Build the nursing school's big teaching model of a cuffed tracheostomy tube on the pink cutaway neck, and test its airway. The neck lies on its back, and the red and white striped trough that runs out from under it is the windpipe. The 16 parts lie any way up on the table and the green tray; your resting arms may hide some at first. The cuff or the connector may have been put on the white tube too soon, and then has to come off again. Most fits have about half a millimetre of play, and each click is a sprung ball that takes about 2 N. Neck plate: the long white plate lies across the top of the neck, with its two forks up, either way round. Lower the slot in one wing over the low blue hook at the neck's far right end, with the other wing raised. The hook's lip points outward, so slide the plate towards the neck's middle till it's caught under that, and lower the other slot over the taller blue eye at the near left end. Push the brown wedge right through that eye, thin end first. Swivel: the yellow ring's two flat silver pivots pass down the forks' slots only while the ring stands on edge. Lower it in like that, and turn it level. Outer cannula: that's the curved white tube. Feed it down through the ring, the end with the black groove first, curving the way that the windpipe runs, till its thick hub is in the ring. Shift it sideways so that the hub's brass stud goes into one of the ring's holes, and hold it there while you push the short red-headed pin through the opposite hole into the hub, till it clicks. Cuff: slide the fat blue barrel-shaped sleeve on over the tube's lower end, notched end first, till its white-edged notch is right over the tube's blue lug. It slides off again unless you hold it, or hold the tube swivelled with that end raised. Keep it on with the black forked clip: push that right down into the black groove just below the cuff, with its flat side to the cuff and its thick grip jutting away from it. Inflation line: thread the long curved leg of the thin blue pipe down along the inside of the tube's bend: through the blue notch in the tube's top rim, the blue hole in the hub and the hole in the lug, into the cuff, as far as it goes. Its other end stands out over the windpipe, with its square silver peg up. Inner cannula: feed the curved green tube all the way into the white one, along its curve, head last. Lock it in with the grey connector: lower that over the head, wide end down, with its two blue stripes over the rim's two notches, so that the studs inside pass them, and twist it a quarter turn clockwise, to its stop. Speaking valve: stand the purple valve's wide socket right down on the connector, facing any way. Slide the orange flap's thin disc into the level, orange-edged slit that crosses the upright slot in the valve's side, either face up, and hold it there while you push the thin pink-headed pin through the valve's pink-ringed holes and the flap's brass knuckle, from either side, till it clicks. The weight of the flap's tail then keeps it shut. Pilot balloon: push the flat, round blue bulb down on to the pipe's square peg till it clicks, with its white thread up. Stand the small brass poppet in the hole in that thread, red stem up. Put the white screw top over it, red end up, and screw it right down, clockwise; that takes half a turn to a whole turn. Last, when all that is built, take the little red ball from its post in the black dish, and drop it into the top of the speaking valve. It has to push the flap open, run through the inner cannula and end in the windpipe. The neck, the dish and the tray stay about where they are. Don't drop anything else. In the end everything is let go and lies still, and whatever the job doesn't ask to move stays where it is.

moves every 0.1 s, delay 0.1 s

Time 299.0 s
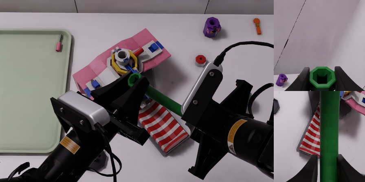C565 R524647304465579550549470582017 L497629314558489581569453444025

R500501499499500500510
R502497497499500500505
R504493495
R507488492
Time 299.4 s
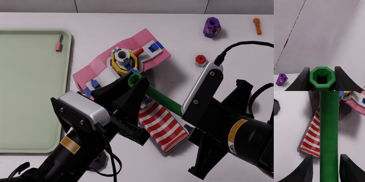C565 R524646304464579550549471582027 L497629314558489581569453444025

R509486489
R507491491
R504497495
R502501498
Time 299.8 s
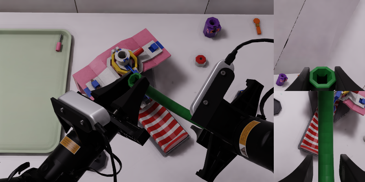C565 R526642302464579550550471582027 L497629314558489581569453444025

R501502498
R500502498
R500502498
R501501499
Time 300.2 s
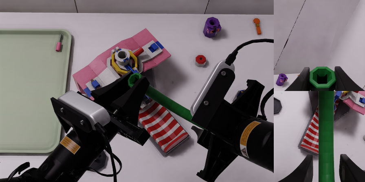C565 R526642301464579549549471582027 L497629314558489581569453444025

hold
hold
hold
hold
